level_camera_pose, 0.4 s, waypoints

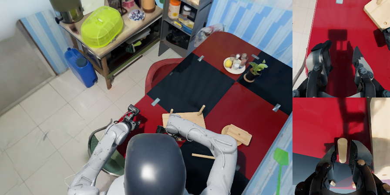R 212 1287 388, 15 99 -5, 29 0 96, 22. L -51 1125 453, 41 68 61, 83 1 -56, 36. Camera 1300, 1 88 48, 100 -1 0
R553822347515599495529500596022 L487781363541568561583501444036

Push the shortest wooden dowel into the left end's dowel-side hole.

R553820347515599495529501596000 L487781363541568560583500444036
